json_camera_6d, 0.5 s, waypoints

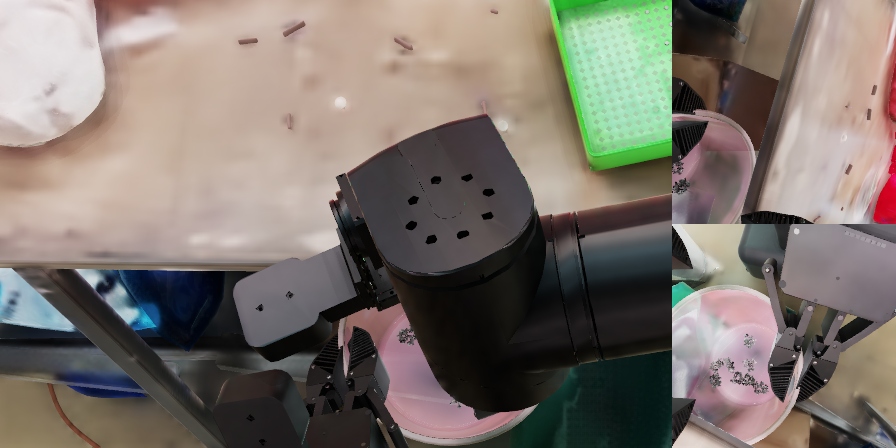R 94 88 882, 21 45 87, -32 -81 50, 94. L 14 98 949, 15 -59 79, 92 -20 -32, 4. Camera 860, -15 -34 -93
{"right": {"position": [0.094, 0.088, 0.882], "rotation": [-0.925, 0.378, 0.027, -0.315, -0.807, 0.500], "gripper": 0.094}, "left": {"position": [0.014, 0.098, 0.949], "rotation": [-0.351, -0.781, -0.516, 0.924, -0.201, -0.324], "gripper": 0.004}}

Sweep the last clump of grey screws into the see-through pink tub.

{"right": {"position": [0.134, 0.027, 0.855], "rotation": [-0.950, 0.306, 0.058, -0.245, -0.849, 0.468], "gripper": 0.094}, "left": {"position": [0.015, 0.098, 0.949], "rotation": [-0.352, -0.781, -0.516, 0.924, -0.202, -0.325], "gripper": 0.000}}
